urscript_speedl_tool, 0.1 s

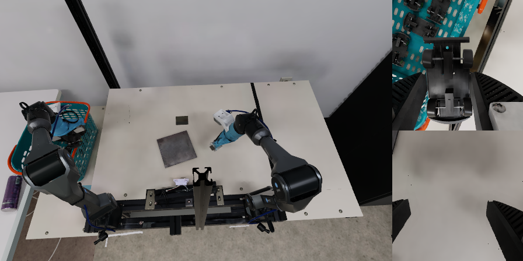R 112 836 441, -21 95 25, 78 1 62, 94. L -523 812 447, -7 98 20, 92 -1 38, 49. Camera 1061, -1 86 50, 100 1 0

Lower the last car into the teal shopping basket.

speedl(in_tool([0.000, 0.000, 0.000, 0.00, 0.00, 0.00]), a=5) # right
rq_move(1) # right
speedl(in_tool([0.106, -0.200, 0.038, 0.08, 0.03, -0.33]), a=5) # left
rq_move(160) # left
